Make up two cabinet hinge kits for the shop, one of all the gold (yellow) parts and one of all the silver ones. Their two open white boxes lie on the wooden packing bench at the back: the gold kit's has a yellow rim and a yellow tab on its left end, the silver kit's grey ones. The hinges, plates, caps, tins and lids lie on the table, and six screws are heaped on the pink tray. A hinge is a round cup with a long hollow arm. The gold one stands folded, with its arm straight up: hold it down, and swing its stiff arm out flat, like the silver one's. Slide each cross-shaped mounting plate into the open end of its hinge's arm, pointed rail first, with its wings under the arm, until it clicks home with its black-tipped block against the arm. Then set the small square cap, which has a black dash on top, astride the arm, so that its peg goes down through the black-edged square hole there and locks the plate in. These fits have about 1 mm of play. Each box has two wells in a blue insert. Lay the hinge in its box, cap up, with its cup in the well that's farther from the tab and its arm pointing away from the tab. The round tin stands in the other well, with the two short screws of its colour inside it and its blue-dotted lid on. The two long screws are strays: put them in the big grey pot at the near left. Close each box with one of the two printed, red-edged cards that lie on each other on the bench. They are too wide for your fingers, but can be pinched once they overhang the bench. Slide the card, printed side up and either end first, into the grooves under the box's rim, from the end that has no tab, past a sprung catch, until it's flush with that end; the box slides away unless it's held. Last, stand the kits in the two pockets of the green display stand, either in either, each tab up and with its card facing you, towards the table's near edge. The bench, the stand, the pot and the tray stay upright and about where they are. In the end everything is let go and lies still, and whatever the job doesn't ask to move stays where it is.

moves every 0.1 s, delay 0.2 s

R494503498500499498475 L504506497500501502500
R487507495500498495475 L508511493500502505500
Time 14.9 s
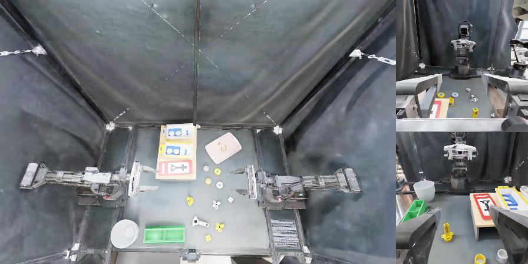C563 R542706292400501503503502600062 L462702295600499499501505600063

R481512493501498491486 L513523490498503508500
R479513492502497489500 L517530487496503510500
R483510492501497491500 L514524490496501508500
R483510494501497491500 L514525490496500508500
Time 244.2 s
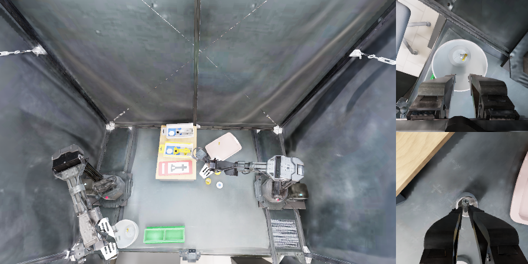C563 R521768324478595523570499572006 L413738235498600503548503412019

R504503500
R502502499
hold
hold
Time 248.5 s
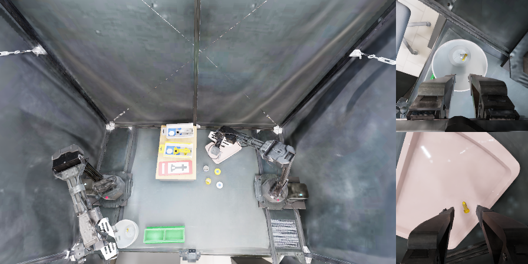C563 R543768366499600504410498544027 L413738235498600503548503412019

R502499510498490500500
R502499509498491500500
R502500509497492500500
R501500508497491500500
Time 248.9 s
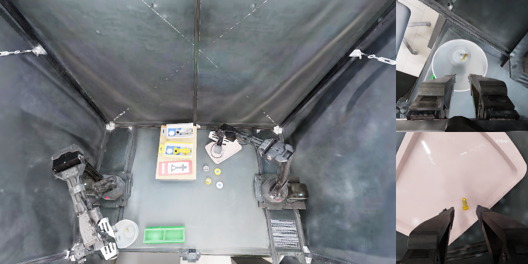C563 R544769368500600501405500531027 L413738235498600503548503412019

R501499506498495501500
R500497505
R499496504
R499496503
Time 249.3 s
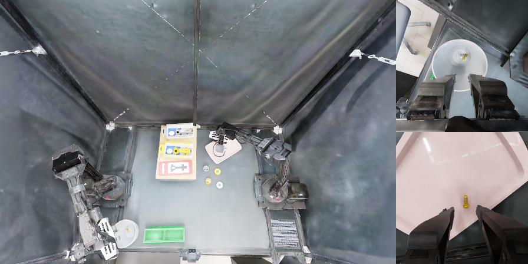C563 R545770370501600498403501523027 L413738235498600503548503412019

R499496503
R499497502
R500498502
R499498501
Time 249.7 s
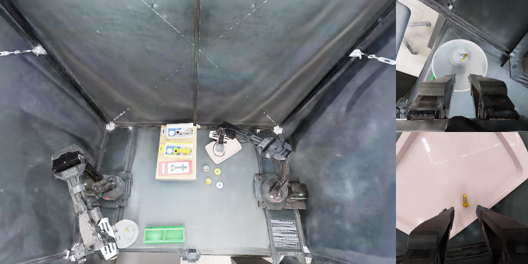C563 R544770370500600498403501523027 L413738235498600503548503412019

hold
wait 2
R500505498500496500494
R500510497499491501494
R500515496499493500500
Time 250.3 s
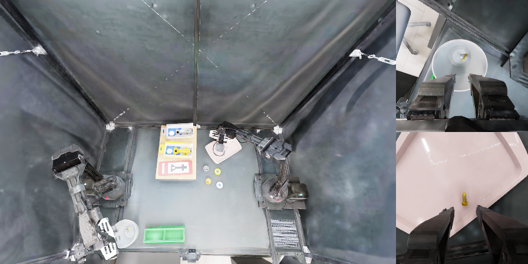C563 R544769371500600498403500522026 L413738235498600503548503412019

R502519496
R503518496
R503517496
R503513496
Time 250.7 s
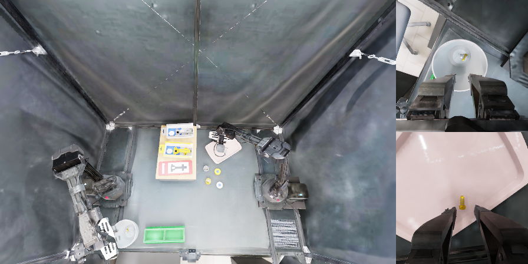C563 R543773371498600498401499516022 L413738235498600503548503412019

R503509496
R503505496
R503505496
R503505496499500499478
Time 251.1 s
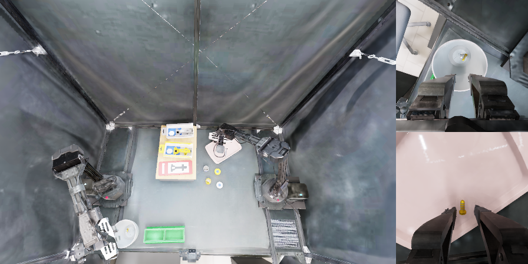C563 R543775371499600498401499516022 L413738235498600503548503412019

R503505496499500499478
R502503497499500500491
R502503497499500499492
R502503498499500499492
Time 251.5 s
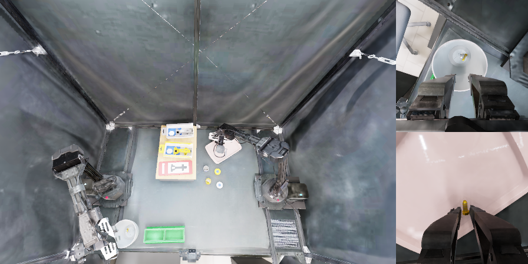C563 R543775371499600498401499516008 L413738235498600503548503412019

R500498492500499500492
R498493485500497500492
R494489475500502502492
R488485468501508504492
R485483464501514505492
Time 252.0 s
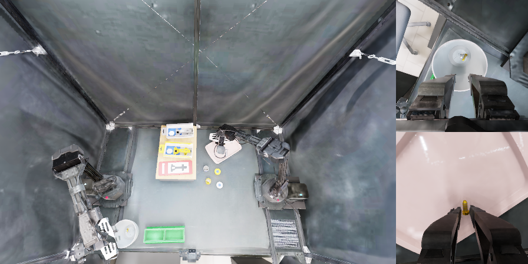C563 R544775368499600497401499516008 L413738235498600503548503412019

R484483463501518506492
R485485462499520507492
R484486461499520507492
R484487460498520507492
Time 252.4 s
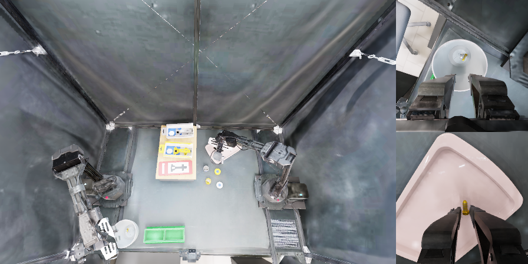C563 R541771356494600498406495534008 L413738235498600503548503412019

R484487459498519507492
R484489459497519507492
R484489459496519507492
R484490459495520507492
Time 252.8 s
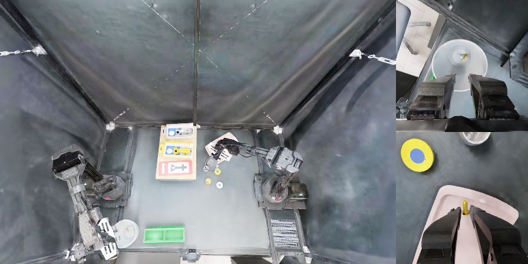C563 R536768342487599498419491558008 L413738235498600503548503412019

R484490459495520507492
R489492473497512505492
R489493472496511505492
R488494468494516505492
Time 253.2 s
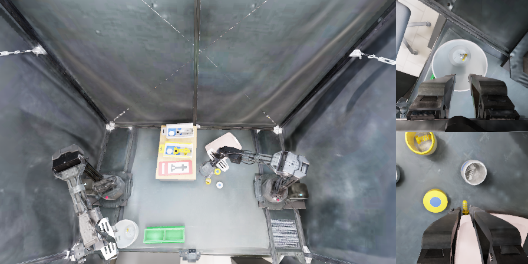C563 R532766329480598497436489576008 L413738235498600503548503412019

R489495474496512504492
R489495473496509504492
R490495475495511504492
R489494476495511504492
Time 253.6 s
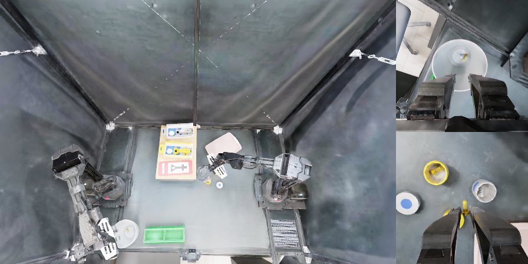C563 R529765319476597495449492586008 L413738235498600503548503412019

R491495482497507503492
R493497484497506502492
R494498486497506502492
R493498486497506502492
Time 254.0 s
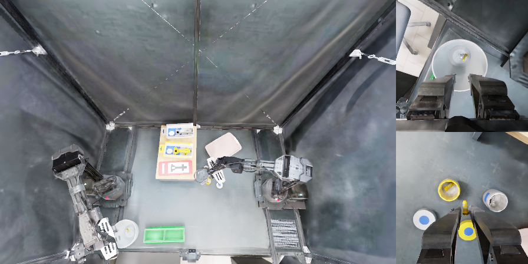C563 R527765313473596493460495591008 L413738235498600503548503412019

R494498487498505502492
R494498489498504502492
R494498490498504502492
R495499491498504501492
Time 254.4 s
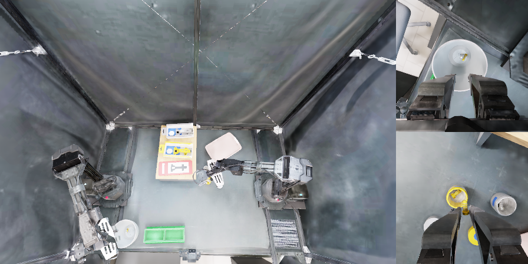C563 R526765309472596492466498594008 L413738235498600503548503412019

R495500491498505501492
R496501493499503501492
R497501495
R498500497
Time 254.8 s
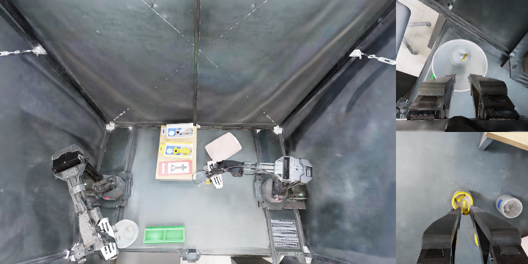C563 R525765306471595492471500596008 L413738235498600503548503412019

R498500497
R497500498
R497500498
R498500498
hold
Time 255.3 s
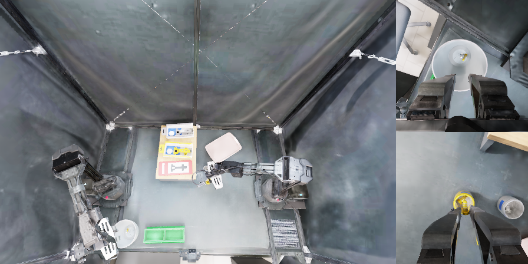C563 R525765306471595492472500596008 L413738235498600503548503412019

hold
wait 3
R499502500
R498505501
R498507500
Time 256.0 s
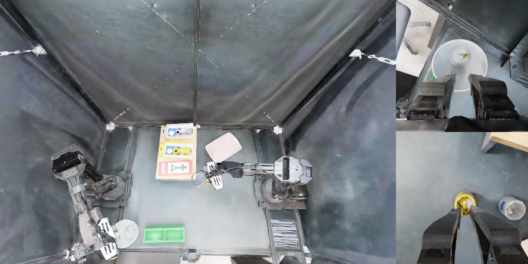C563 R525765305471595492472500596008 L413738235498600503548503412019

R499508500
R501505500
R502503499
R502502500500500500514
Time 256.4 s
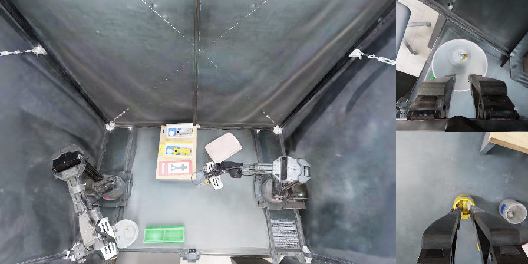C563 R523767305470595492473500596008 L413738235498600503548503412019

R502502499500499499506
R503502499
R503502499
R502501500
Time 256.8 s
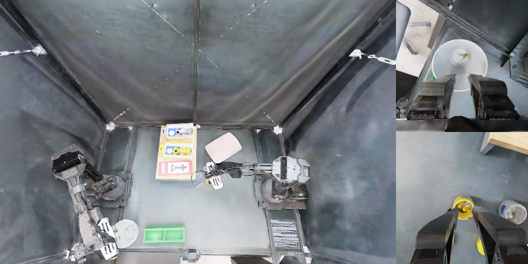C563 R523767305470595492473500596015 L413738235498600503548503412019

R502501500
hold
hold
hold
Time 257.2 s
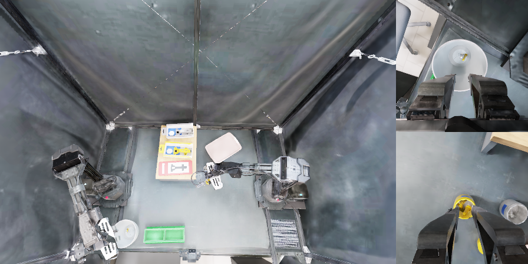C563 R524768305471595492472500596014 L413738235498600503548503412019

R500490500500501504500
R499479501500502509500
R498477502499504513500
R499481502497506513500
R502490504496509513500
R505494505496511514500
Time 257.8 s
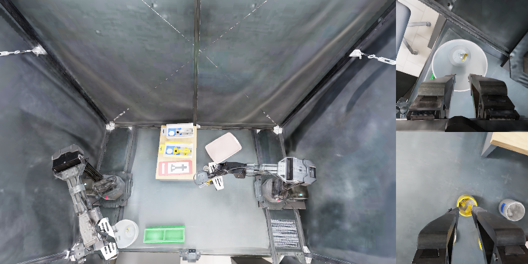C563 R524764304463592491473499596014 L413738235498600503548503412019

R503496505498508510500
R501499505499507507539
R500502503499507506539
R500504503499507506526
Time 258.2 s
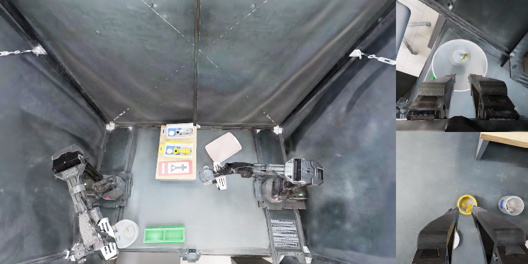C563 R526763304450586491481499598021 L413738235498600503548503412019

R500505502500507506507
R500503503500505504500
R500500501500503503500
hold
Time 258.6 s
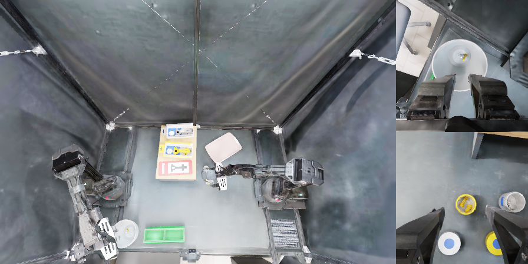C563 R526765305445583494488499599053 L413738235498600503548503412019

R499498500
R499498501
R499498500
R499498500
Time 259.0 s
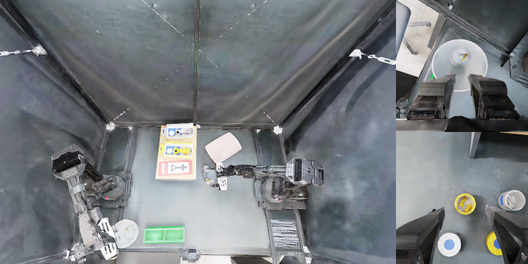C563 R526765305444582495490499599053 L413738235498600503548503412019

R499498500
hold
hold
hold
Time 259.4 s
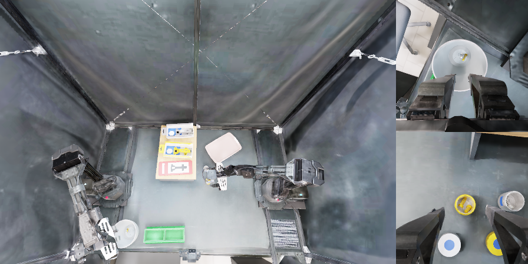C563 R526765305443582495490498599053 L413738235498600503548503412019

hold
R497507500499500498500
R494514501499500496500
R494517501499500496500
R493515501499500496500
R495509501
R496503501
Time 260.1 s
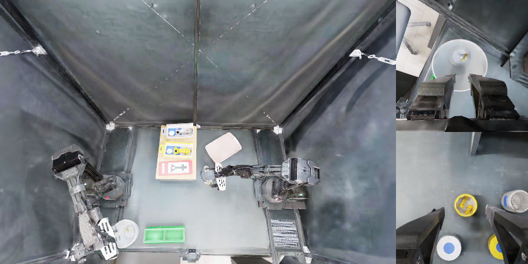C563 R525769305447584495490500600053 L413738235498600503548503412019

R496500501500499500460
R497500501500499500460
R497500501500500501460
R497500501500500500467
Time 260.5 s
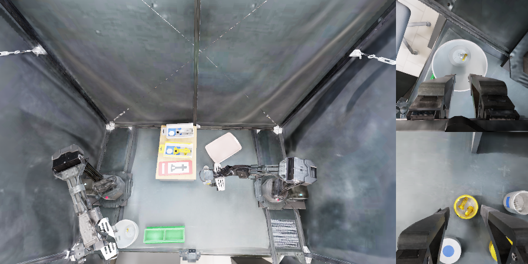C563 R525771305448585494490501599036 L413738235498600503548503412019

R498500501500500500467
R499500501500500500467
R499492501501500502490
R499485501501500504490
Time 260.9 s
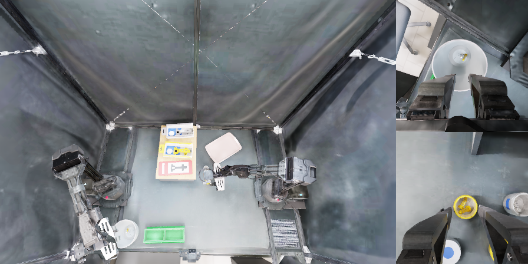C563 R524771305448585494490501599033 L413738235498600503548503412019

R497469503500500507490
R496457504499501508490
R492448507498501508490
R487442511498501508490
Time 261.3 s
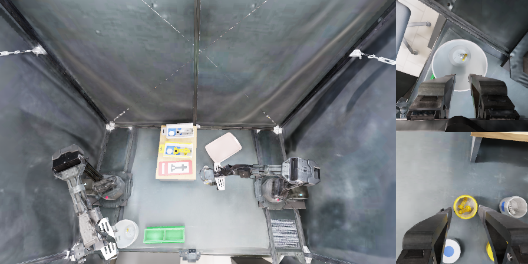C563 R523765305444583494489500599033 L413738235498600503548503412019

R480441517498502507490
R475443520498502505490
R469450524499502503490
R464455527
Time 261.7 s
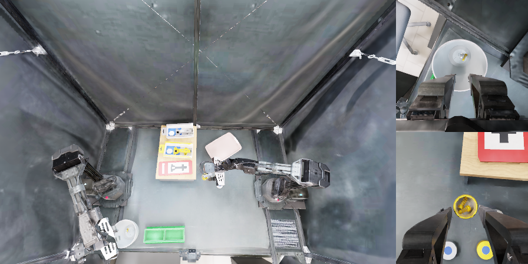C563 R518746308438578492490503599033 L413738235498600503548503412019

R465467528500502499490
R467476526499502498490
R470481524499502498490
R469483525500503498490
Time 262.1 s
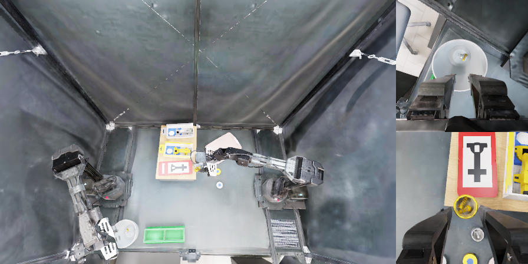C563 R506733316437577492491504600033 L413738235498600503548503412019

R467486526500503498490
R467487525501503498490
R468490526501503498490
R468492526501503497490
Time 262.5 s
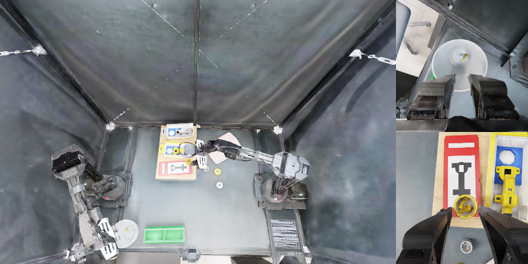C563 R494729324440580492494505600033 L413738235498600503548503412019

R468492526501504497490
R468494528502504498490
R468496527502504499490
R471496525502504499490
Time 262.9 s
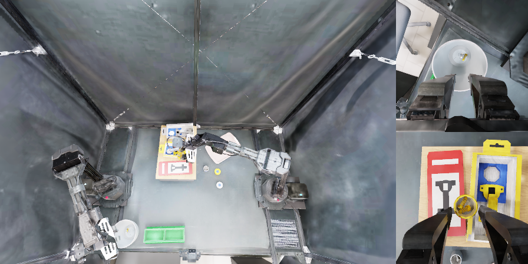C563 R482729332444583495497505600033 L413738235498600503548503412019

R480494518502503500490
R484494516502503501490
R485495513502503501490
R487495512502503501490
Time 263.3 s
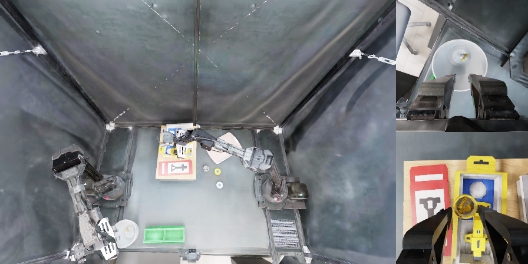C563 R473731339447585498500503600033 L413738235498600503548503412019

R489493511502503501490
R491492509502503502490
R492491507501502502490
R495489504
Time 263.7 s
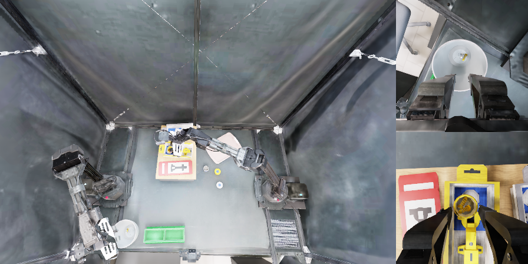C563 R468734342448586500503502600033 L413738235498600503548503412019

R496490504
R496491504501502502490
R496492505
R496492505
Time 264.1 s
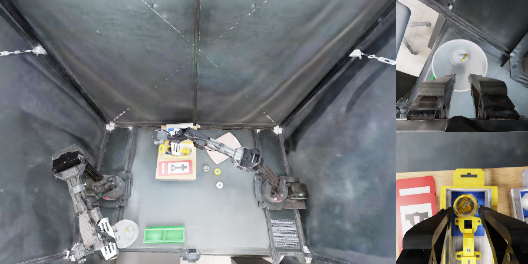C563 R466735344449586501504502600033 L413738235498600503548503412019

R498490503
R499487503
R499486502
R500486502
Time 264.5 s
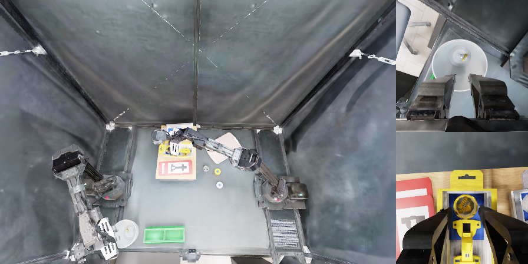C563 R465737344449586501505502600033 L413738235498600503548503412019

R500486502
R500486502
R500487502
R500488502
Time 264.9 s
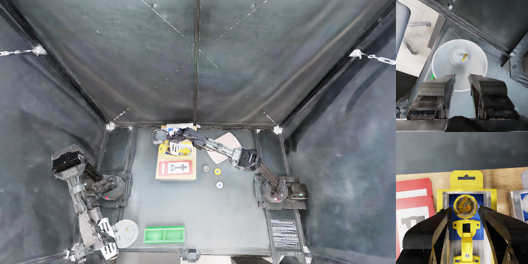C563 R465736344449586501505502600033 L413738235498600503548503412019

R500489501
R501491500
R501493500
R501497500
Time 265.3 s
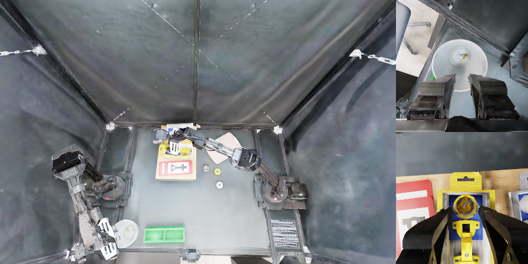C563 R465735345448585502505501600033 L413738235498600503548503412019

R501502500
R501503500
R501503500
R501503500
hold
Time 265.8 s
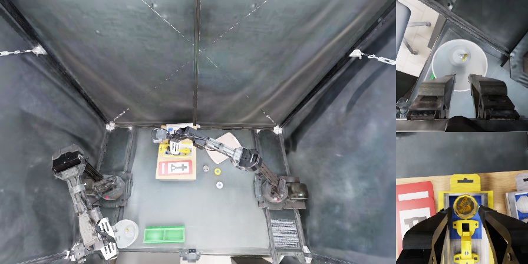C563 R465733345447585502505501600033 L413738235498600503548503412019

hold
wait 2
R500504501501500499490
R500508501
R501513502
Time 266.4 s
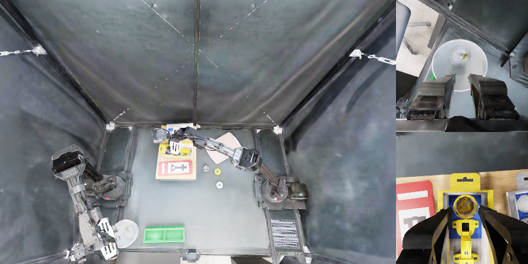C563 R465734345447585502506501600033 L413738235498600503548503412019

R500513501
R500511500
R500510500
R500509500
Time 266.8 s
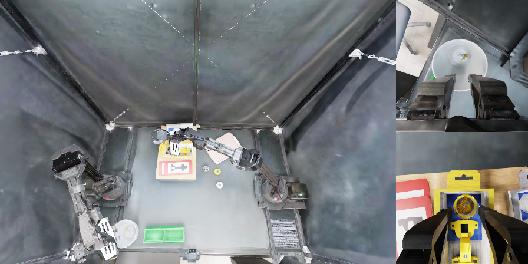C563 R465737345448585503506500600033 L413738235498600503548503412019

R500508500
R500507500
R500504500
hold
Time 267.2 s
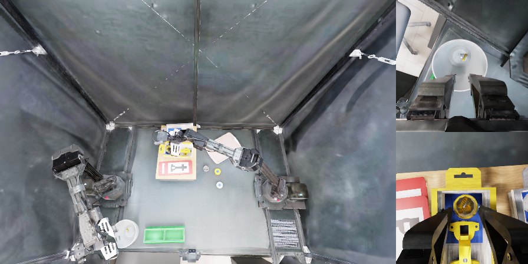C563 R465740346448585503506500600033 L413738235498600503548503412019

hold
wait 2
R500501498499501500490
R500501497498501500490
R501503498
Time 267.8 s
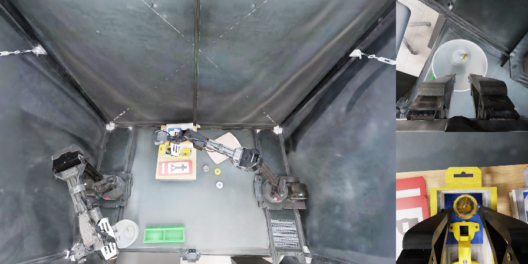C563 R465741346448585503506500600033 L413738235498600503548503412019

R500506498498501499490
R500506499
R500508500
R500511500499500498490
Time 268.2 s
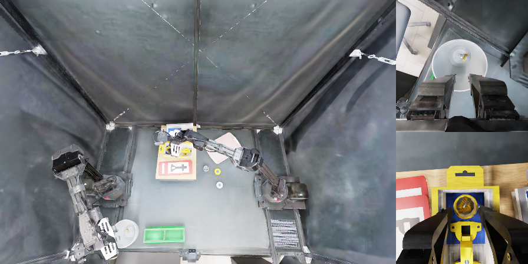C563 R465742345448586502506501600033 L413738235498600503548503412019

R500512500
R500511500
R499511500
R500511500
R500511500
R499511500
R499511500
R500510500
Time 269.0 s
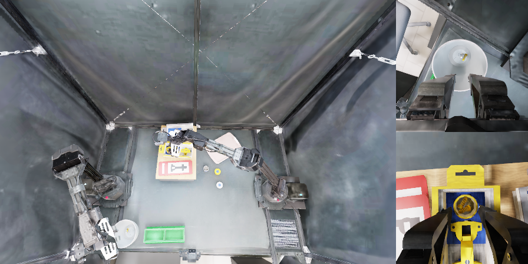C563 R466742345448586502506502600033 L413738235498600503548503412019

R500506500
R500503500
hold
hold
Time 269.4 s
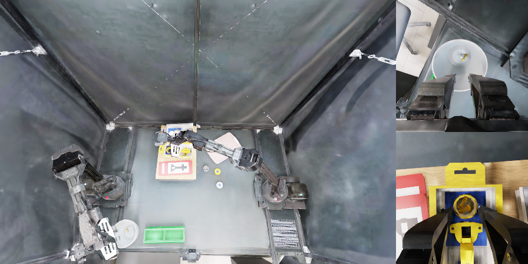C563 R466744345450586501506502600033 L413738235498600503548503412019

hold
R500500500499501500514
R500500500499501500507
R499500500500500500505
hold
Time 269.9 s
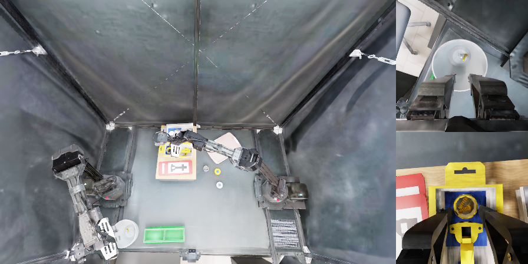C563 R466745345450586501507503600036 L413738235498600503548503412019

hold
hold
hold
hold
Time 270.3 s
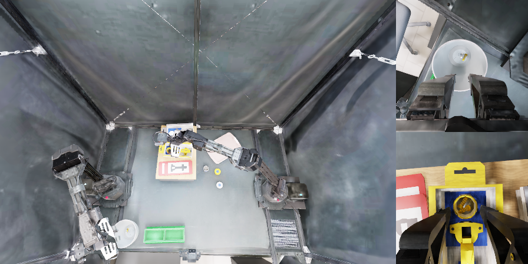C563 R465745345450586501507503600037 L413738235498600503548503412019

R500492501501500501500
R500484500501500502500
R501468500502500505500
R501450499503500508500
R501448499505501509500
R501457499505503509500
R504460496507505510500
